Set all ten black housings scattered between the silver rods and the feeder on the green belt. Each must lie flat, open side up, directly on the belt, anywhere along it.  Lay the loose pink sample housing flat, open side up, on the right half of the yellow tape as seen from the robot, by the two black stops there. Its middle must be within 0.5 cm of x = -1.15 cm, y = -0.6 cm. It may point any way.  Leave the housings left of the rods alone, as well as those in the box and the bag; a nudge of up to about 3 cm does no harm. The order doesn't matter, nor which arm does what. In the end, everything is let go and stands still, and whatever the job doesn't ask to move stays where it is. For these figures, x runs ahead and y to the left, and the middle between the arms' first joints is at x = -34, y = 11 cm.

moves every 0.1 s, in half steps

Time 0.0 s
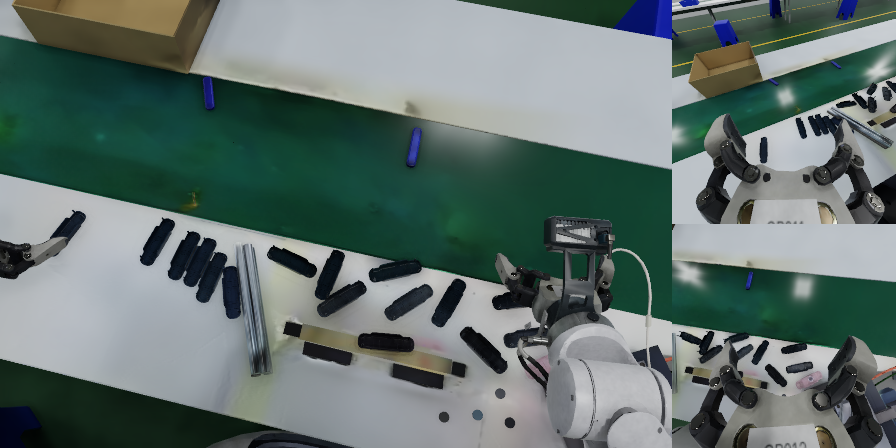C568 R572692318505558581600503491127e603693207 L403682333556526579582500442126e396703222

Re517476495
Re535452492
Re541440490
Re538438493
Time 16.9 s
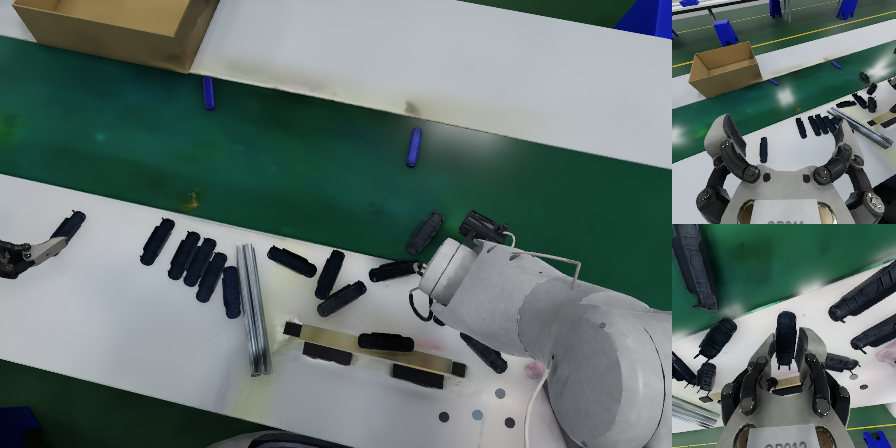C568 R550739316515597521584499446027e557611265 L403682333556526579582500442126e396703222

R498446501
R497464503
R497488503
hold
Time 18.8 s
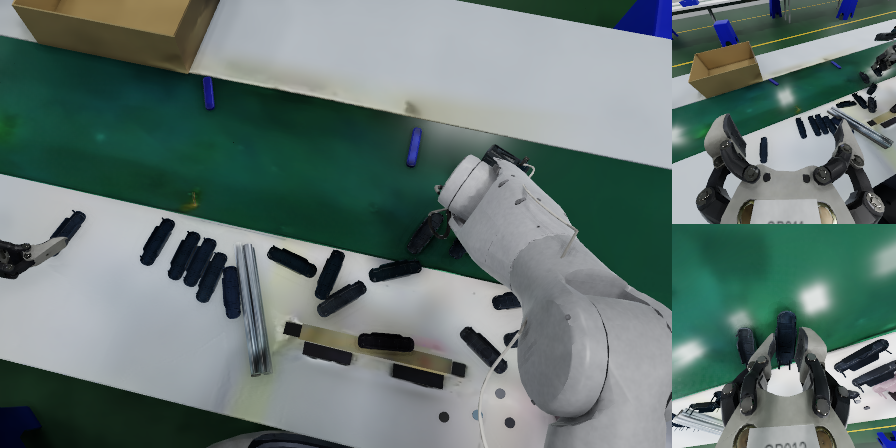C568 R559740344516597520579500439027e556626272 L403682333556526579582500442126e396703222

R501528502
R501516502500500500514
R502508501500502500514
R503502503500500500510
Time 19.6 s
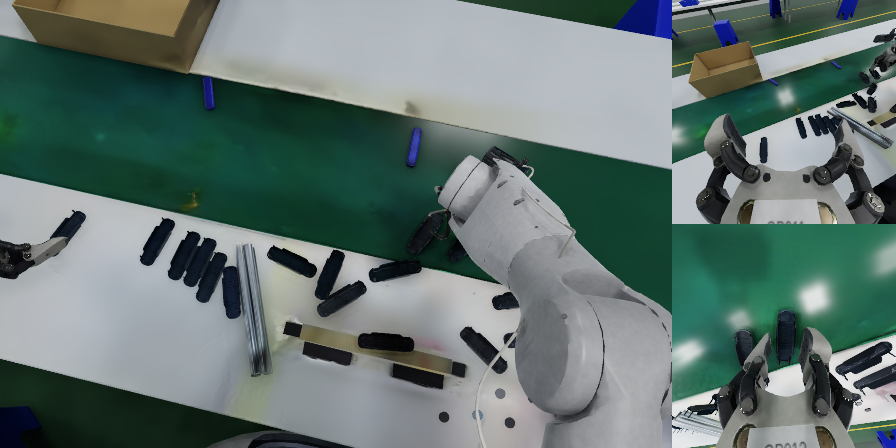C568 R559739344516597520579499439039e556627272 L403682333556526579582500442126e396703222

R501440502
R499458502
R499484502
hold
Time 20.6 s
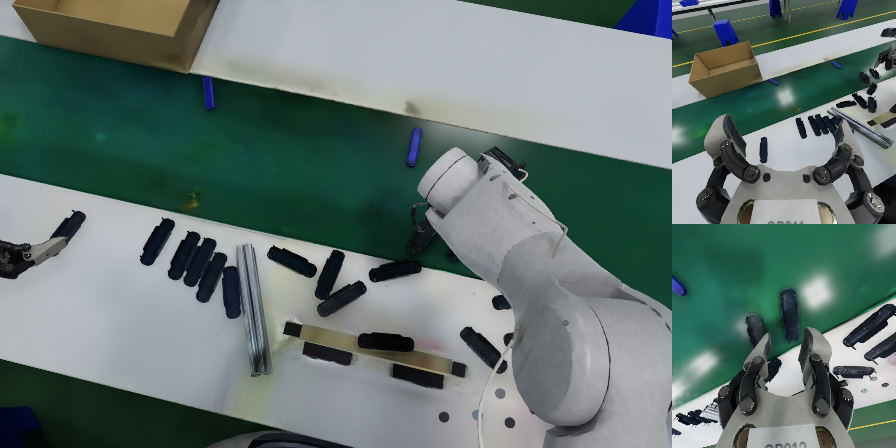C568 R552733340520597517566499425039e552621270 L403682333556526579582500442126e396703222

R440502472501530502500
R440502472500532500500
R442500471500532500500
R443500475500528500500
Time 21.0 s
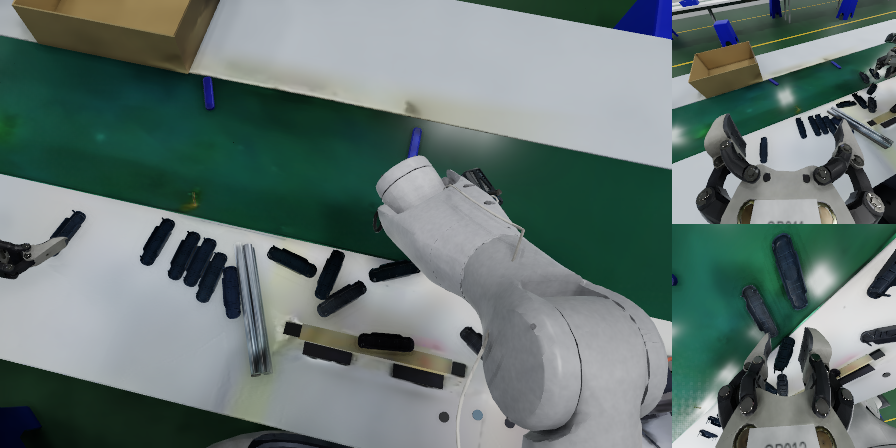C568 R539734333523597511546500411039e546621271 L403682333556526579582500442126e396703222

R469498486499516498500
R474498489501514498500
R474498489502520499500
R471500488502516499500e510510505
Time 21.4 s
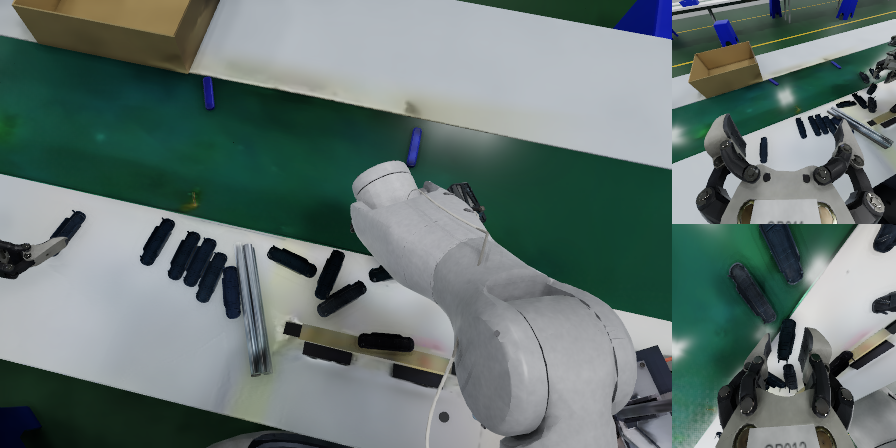C568 R533733330525596509534500406039e541621270 L403682333556526579582500442126e396703222

R489498497502508499500e531514508
R481502491499508504500
R483502490498510501500
R483502492500508500500e514514506
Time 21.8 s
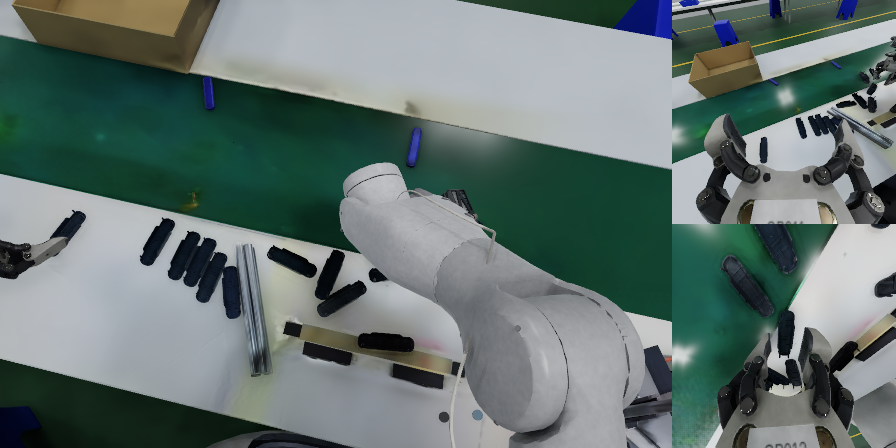C568 R530733329526596507528500404039e544622271 L403682333556526579582500442126e396703222

R487502498502506499500e527518507
R488504495
R488502495499504502500
R491500496500508500500
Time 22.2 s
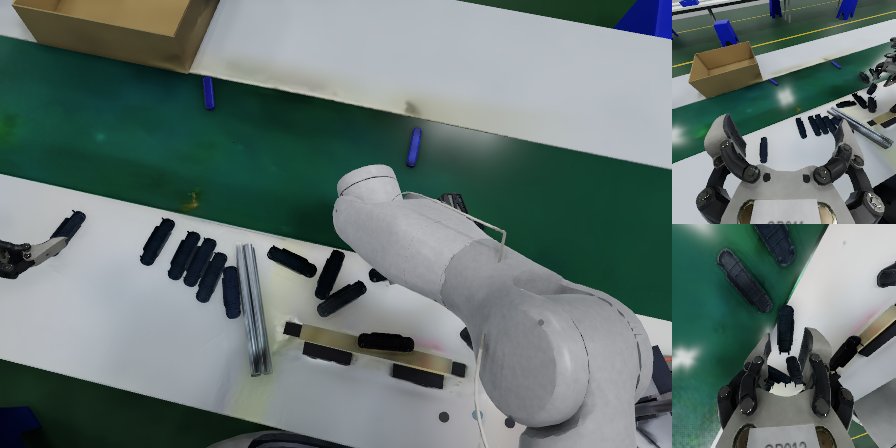C568 R528733328526596507525500403039e547624272 L403682333556526579582500442126e396703222

R489500497500508500500e549540511
R483504492499506504500
R488504495
hold
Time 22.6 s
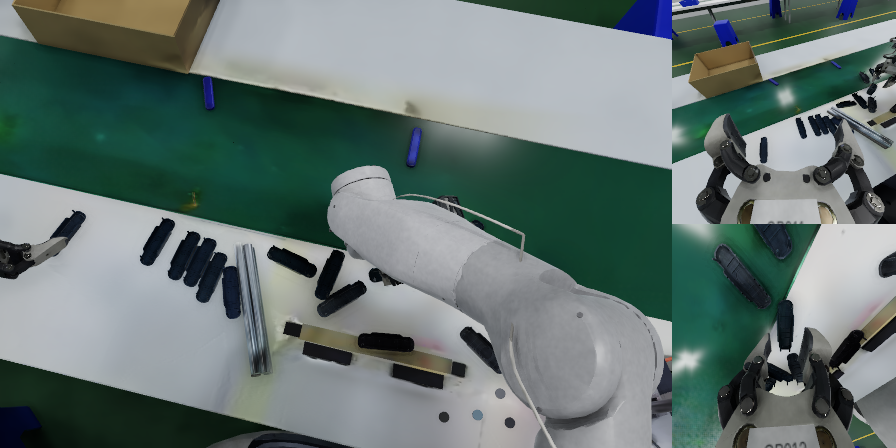C568 R526734327526596506522500402039e552629273 L403682333556526579582500442126e396703222

hold
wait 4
R498516501
R498534501
R500538500e513542509
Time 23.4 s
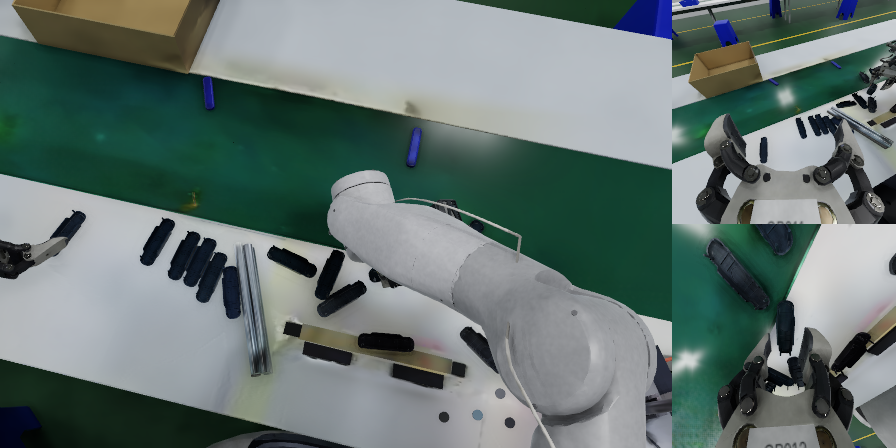C568 R526738327526596506522500402039e552632274 L403682333556526579582500442126e396703222

R502534499e519544507
R496524499
R496516499
R501506504500498500473
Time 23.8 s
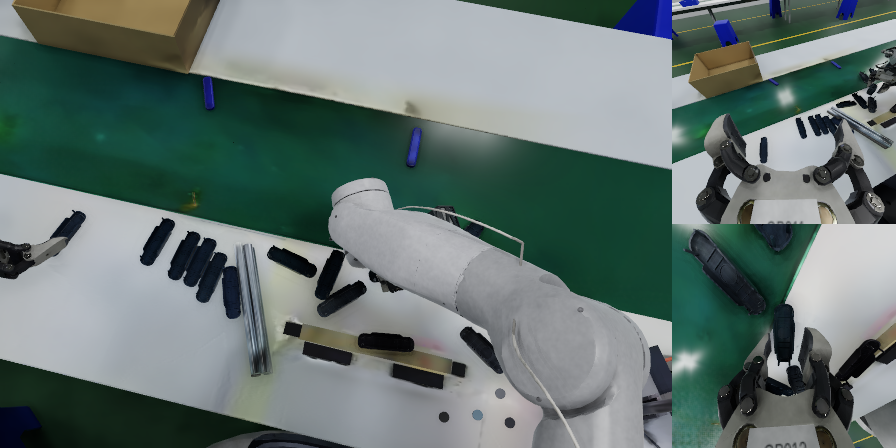C568 R526742327526596505522500402034e555637275 L403682333556526579582500442126e396703222

R501502502500498500473e508510500
R501500502500500500484e508508500
R498500501501500502486
R498500501500500500486
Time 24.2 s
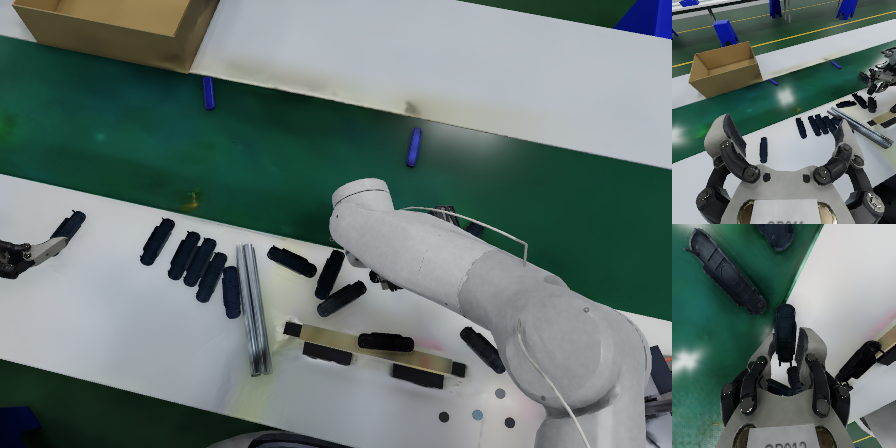C568 R526742327525597506522500403028e556638275 L403682333556526579582500442126e396703222

R500500500500500500486
R501488502
R502478501
R501458502
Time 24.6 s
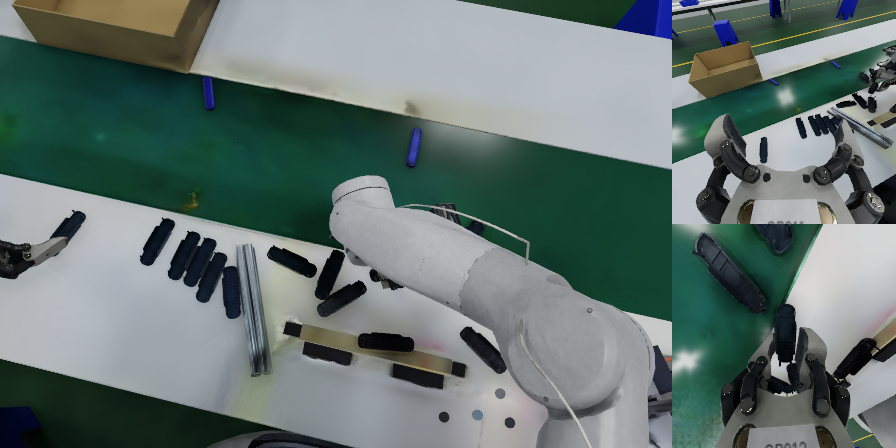C568 R526739327526597505522499403028e556637275 L403682333556526579582500442126e396703222

R498446501e521480494
R499462504e517492495
R496488501
hold
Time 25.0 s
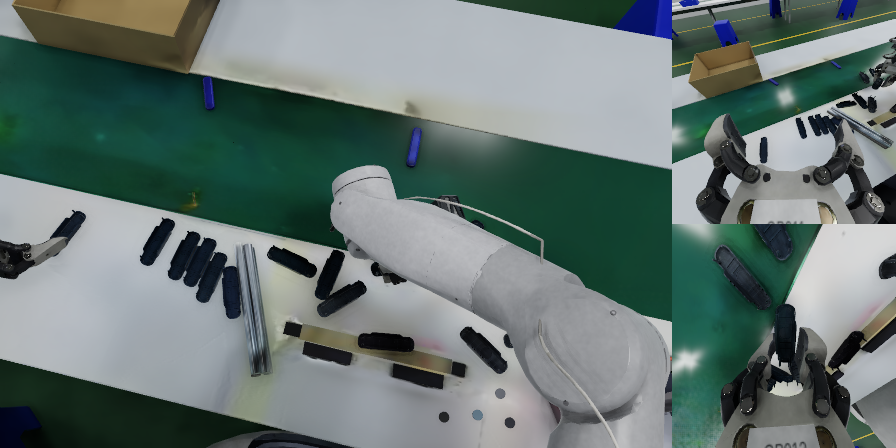C568 R526734327526596506522500403028e559635274 L403682333556526579582500442126e396703222

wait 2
R526500505500496500490
R557500510500490500490
R570500511500492500490
R569500509500492500490
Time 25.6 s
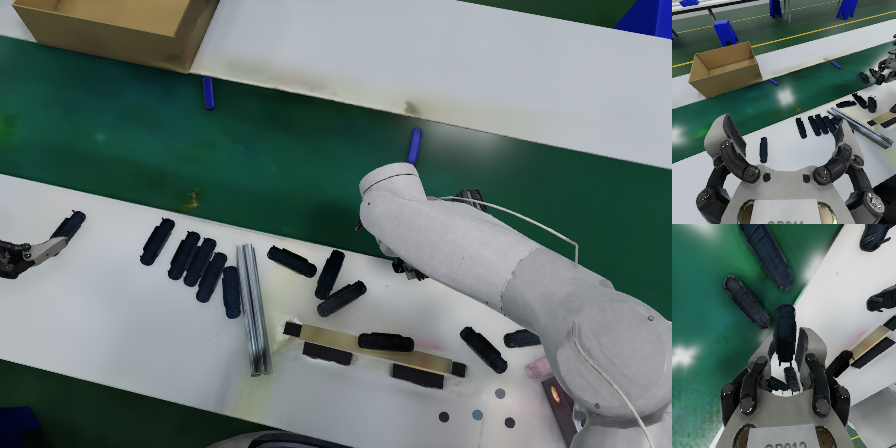C568 R537734329525597508529500404027e566634272 L403682333556526579582500442126e396703222

R570500511500490500490
R572500512498490501490
R546502507498494501490e516486491
R546502507500494500490e510482491
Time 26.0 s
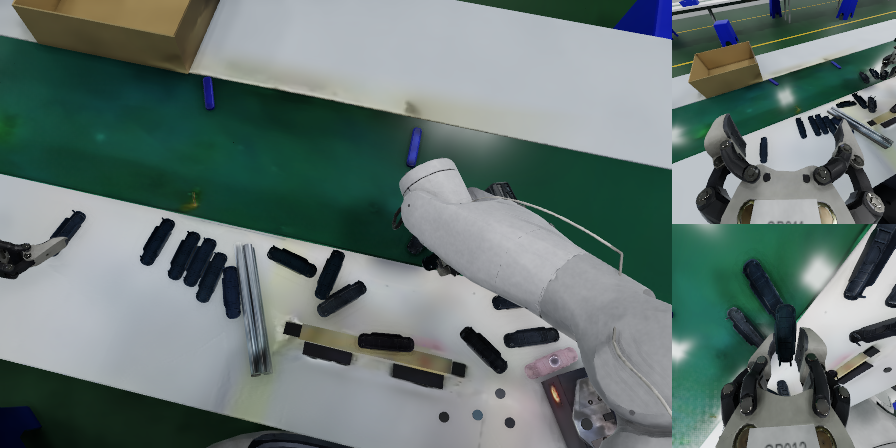C568 R548734331523597508535500406027e573634269 L403682333556526579582500442126e396703222

R568498513501490498490
R581500512499492498490
R552502508e508482491
R555500509501494498490
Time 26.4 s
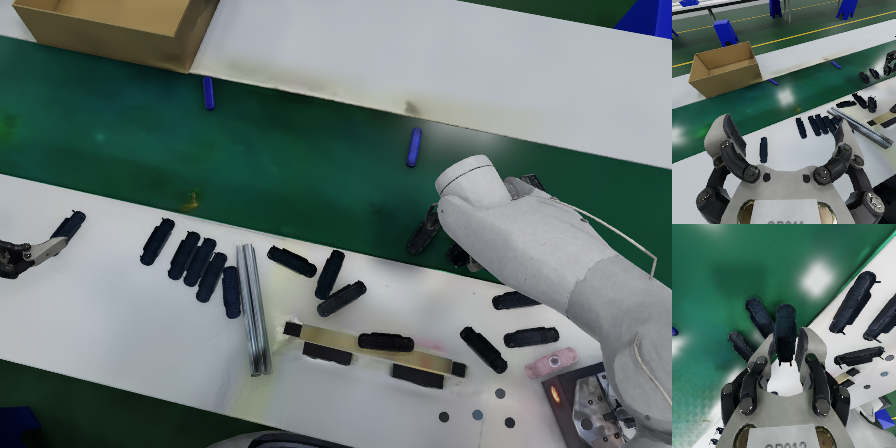C568 R560734333523597510541500409027e577632267 L403682333556526579582500442126e396703222

R567502514501490498490
R574506510500492500490e514492490
R557524508e496494501
R544536508501496498490
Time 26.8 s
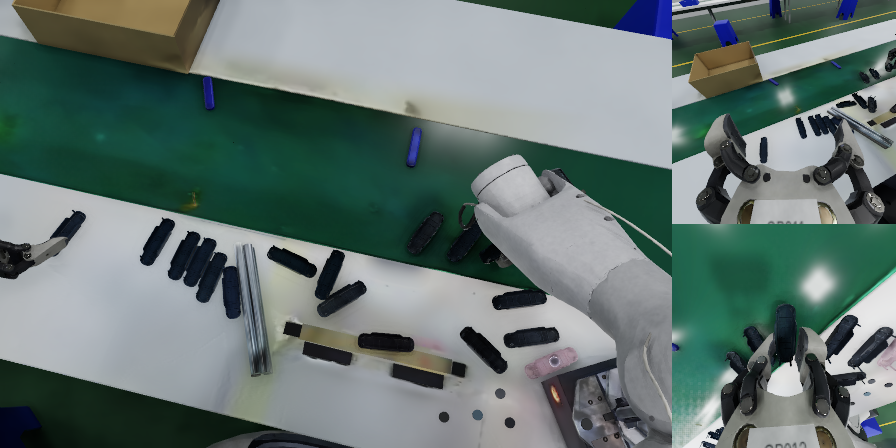C568 R572737336522597512547501412027e578631266 L403682333556526579582500442126e396703222

R521538502
R508534498e475506514
R504522499499500498514e468494513
R511508501499500496513
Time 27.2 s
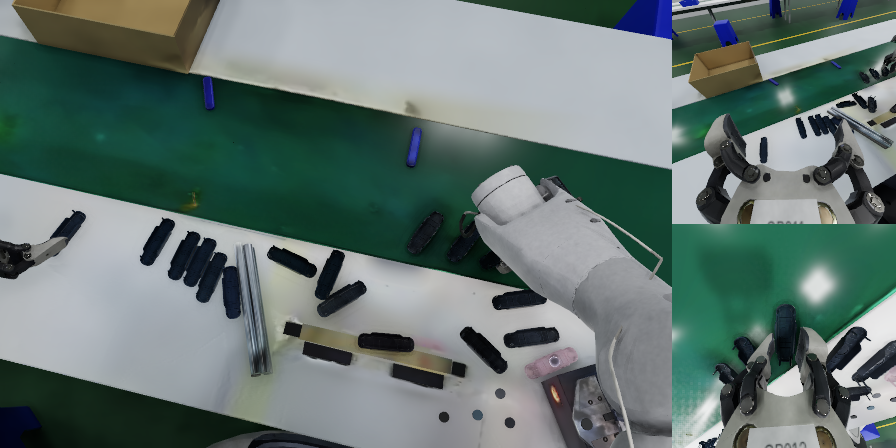C568 R573743336522597512547500412034e575633268 L403682333556526579582500442126e396703222

R509500502499502498509
R502498501
R502486501e474474503
R502474501e470462503
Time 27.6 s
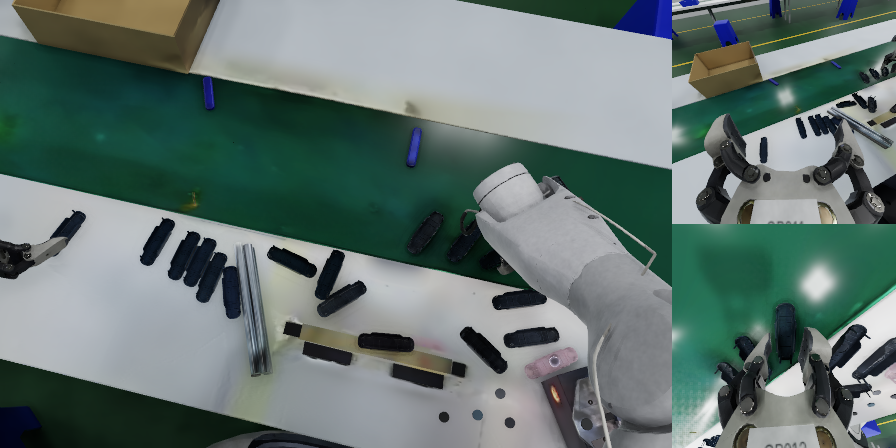C568 R573741336522597511547500411039e572630269 L403682333556526579582500442126e396703222

R509450504
R506440500
R502460501
R502486501e487484498
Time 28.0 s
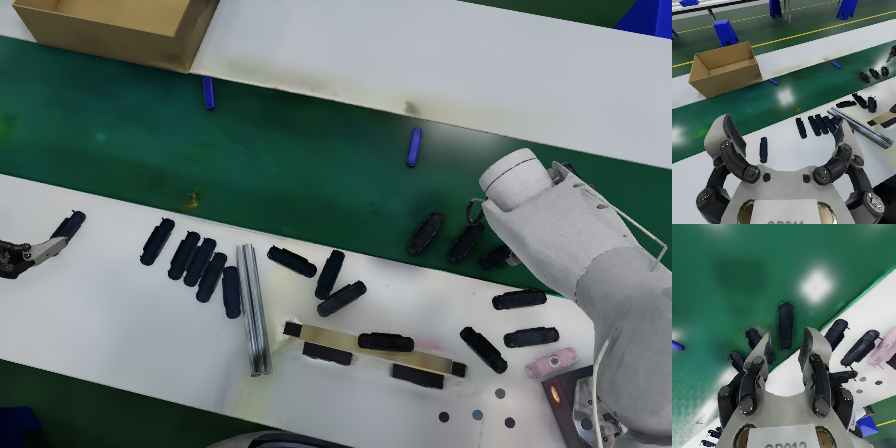C568 R574733336523597512547500412039e571624267 L403682333556526579582500442126e396703222

Re486492502
R504500501
hold
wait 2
R501500498e501496498
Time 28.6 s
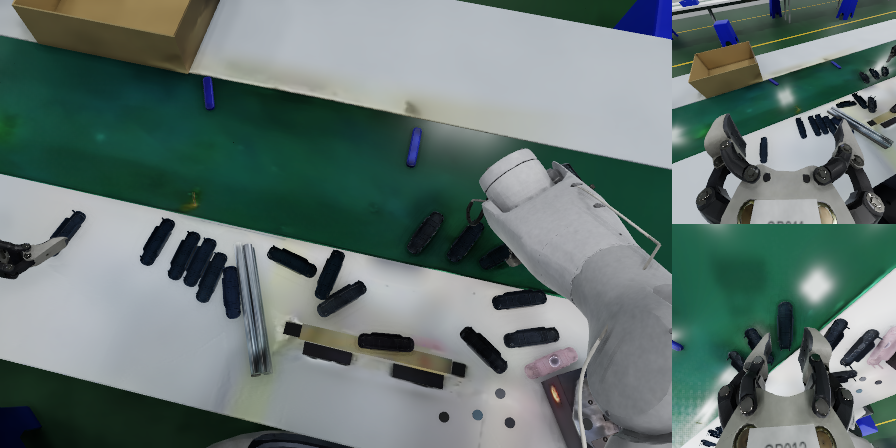C568 R574733336523597512547500412039e569623267 L403682333556526579582500442126e396703222

R502502485502508501500e505490494
R501502468503518503500e509480487
R509502452503524503500e514474483
R512502440501530502500e517472478
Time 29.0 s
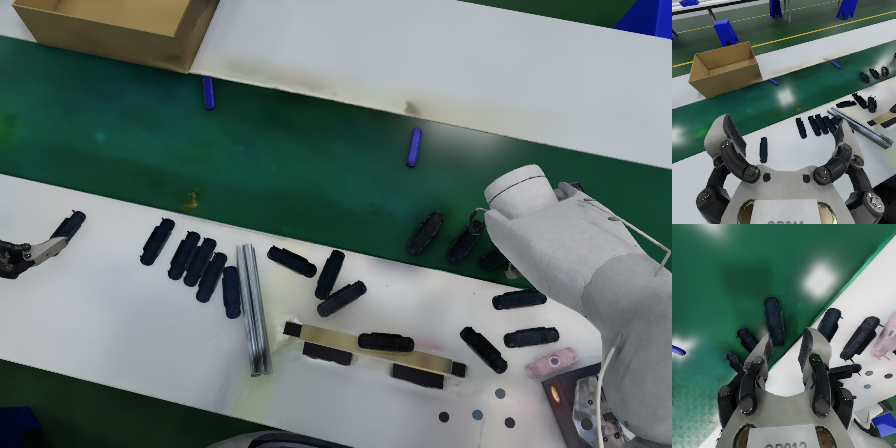C568 R574734329523597511533503406039e571619265 L403682333556526579582500442126e396703222

R515502429498532499500e517472478
R514500427497530497500e513474480
R512500434495524497500e511478482
R509498458496514499500e507486488
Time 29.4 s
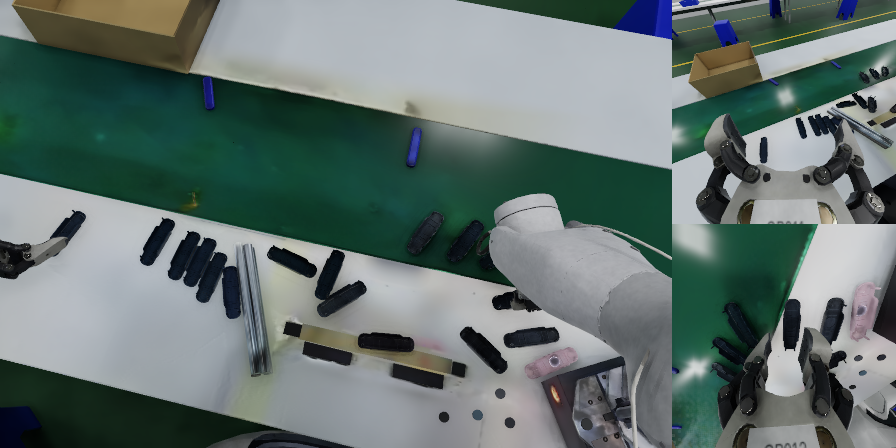C568 R576734316526597504514500401039e574615261 L403682333556526579582500442126e396703222

R505498482498506501500e503494495
R503500495
hold
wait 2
R501518498
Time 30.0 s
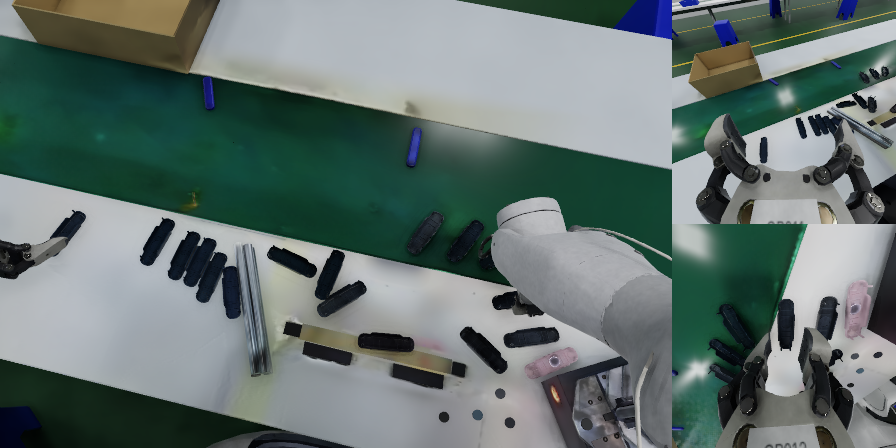C568 R576734315525597503513500401039e574615261 L403682333556526579582500442126e396703222

R502534499
R501538498
R502532499
R500522500
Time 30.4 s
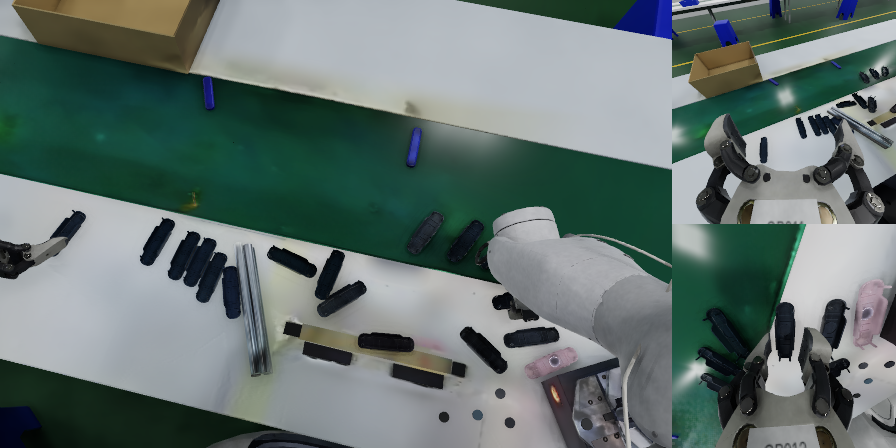C568 R577741314525597503512500401039e574619263 L403682333556526579582500442126e396703222

R500516500
R501508502499500498474
R501502502501500498474
R501500502502500499484
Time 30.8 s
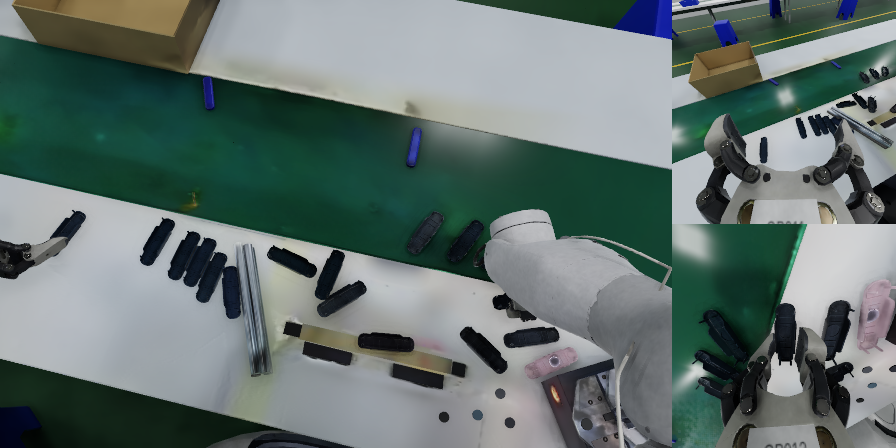C568 R577742314526596503512500401027e574620264 L403682333556526579582500442126e396703222

R500500500500500500486
R500500500498500501486
R500500500500500500486
R501490502
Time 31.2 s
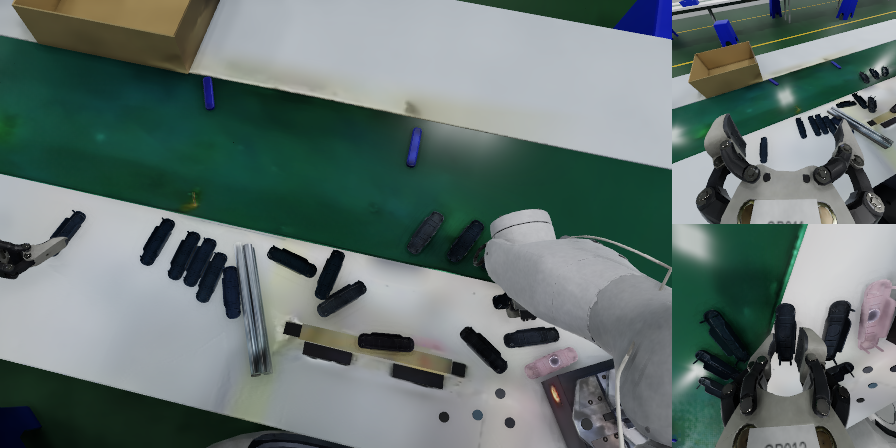C568 R577742314526596503512500401027e574619264 L403682333556526579582500442126e396703222

R499478498
R500460500
R501448502
R501464504
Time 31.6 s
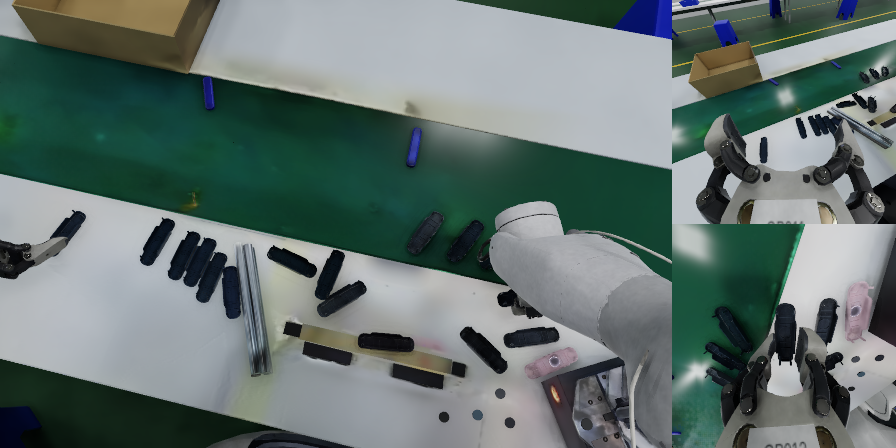C568 R577735314527596503512500401027e574615261 L403682333556526579582500442126e396703222

R499486502
R496498499
hold
hold
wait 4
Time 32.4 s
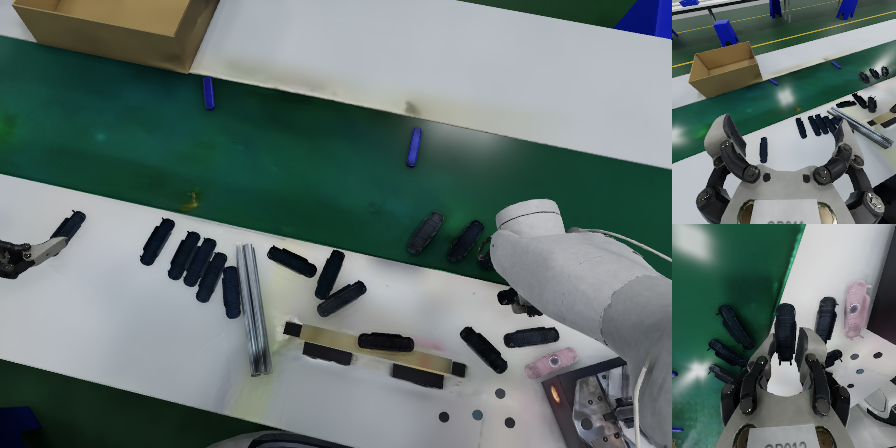C568 R577734314526596503512500401027e574614261 L403682333556526579582500442126e396703222

R523500522500486500490
R544500543500474500490
R533502528501486502490
R531504526499484502490
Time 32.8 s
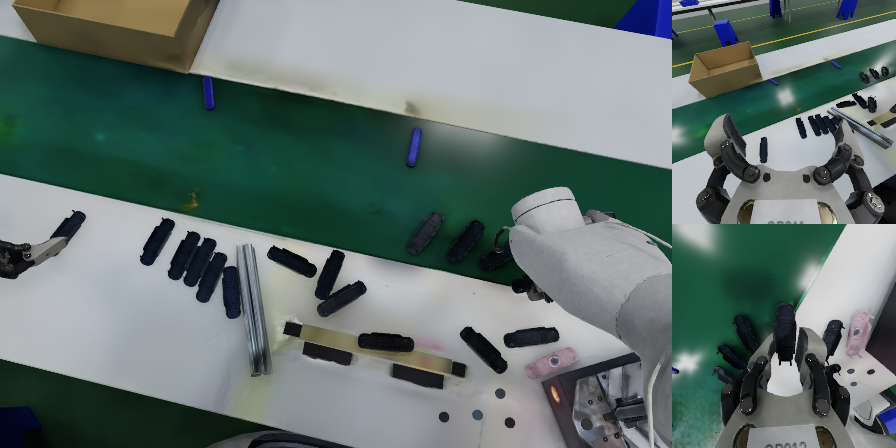C568 R583733321525597507526500404027e577617261 L403682333556526579582500442126e396703222

R541506540498474501490e497518511
R534504532500484500490e487510512
R540510530499480498490
R547518540499472498490
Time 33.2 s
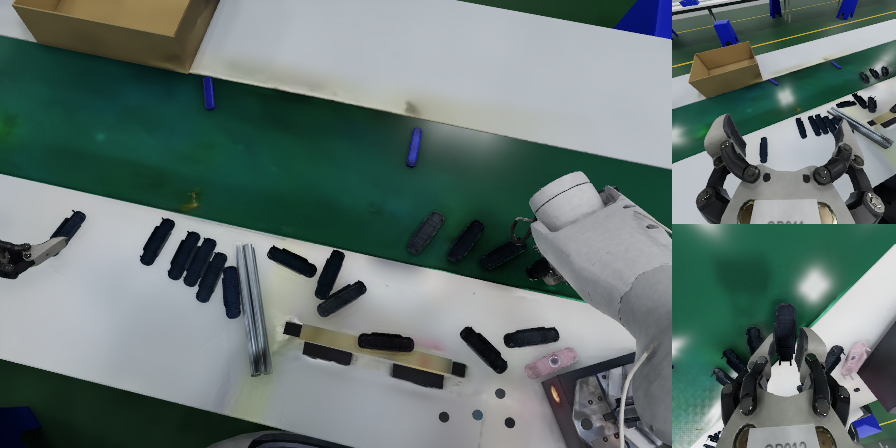C568 R590734329523597511544500410027e576620263 L403682333556526579582500442126e396703222

R539532526500484500490
R519542509
R508540498e488524516
R503532497e485516513
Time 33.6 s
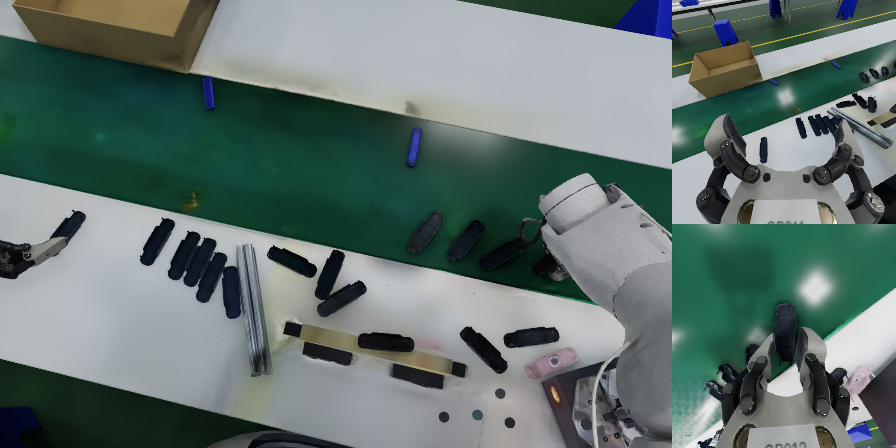C568 R594741331522597512547501412027e576626266 L403682333556526579582500442126e396703222

R503518497499500496514
R503510497499500498513
R501506498500500500510
R501504498
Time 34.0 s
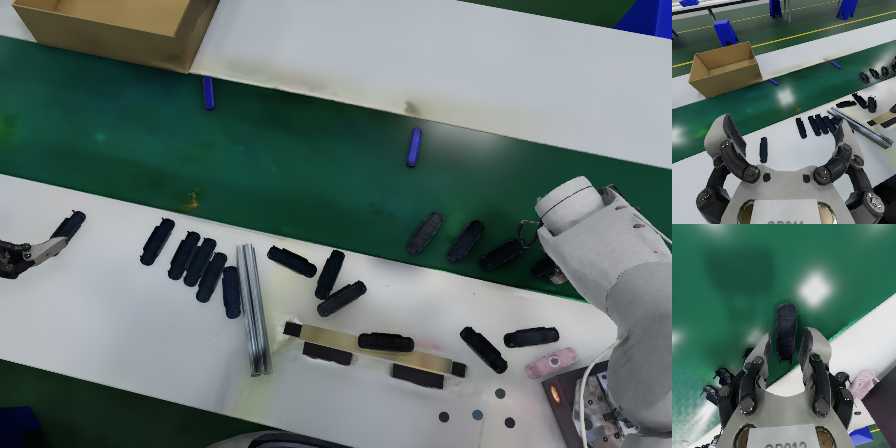C568 R594742332523596513547500412039e575627266 L403682333556526579582500442126e396703222

R503490497
R501476498
R503454497
R503442497
